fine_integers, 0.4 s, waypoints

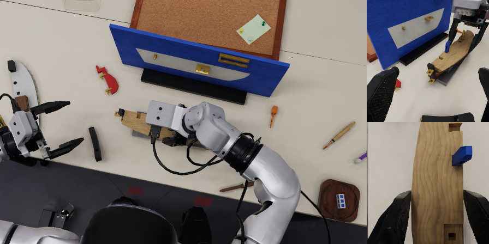R 290 24 79, 0 51 -86, 100 0 0, 53. L 245 216 160, 59 -78 -20, -80 -60 1, 81. Camera 82 -54 940, 26 5 -96, 20 -98 0
29002,2418,7853,-19223,-19187,-5284,5334,24527,21572,15993,18595,-9178,15123,8080

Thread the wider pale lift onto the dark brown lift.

28998,2416,7872,-19202,-19206,-5276,1830,24534,21573,15979,18597,-9163,15120,8136
